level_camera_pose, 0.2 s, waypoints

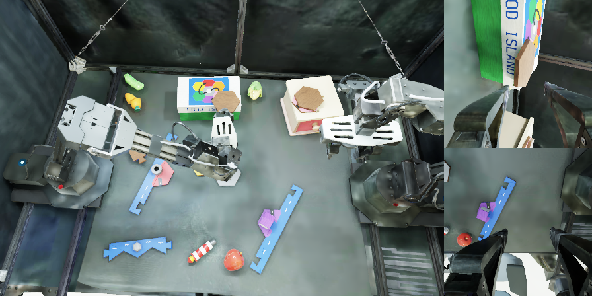R 280 610 259, 1 100 -1, 100 -1 -4, 50. L 20 762 443, -3 41 91, -10 -91 41, 41. Camera 890, 1 91 41, 100 -1 0
R570653315501600499600499496050 L505690361497541591490409541041

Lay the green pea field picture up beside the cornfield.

R570653315501600499600499496051 L505694362499537593497407537042
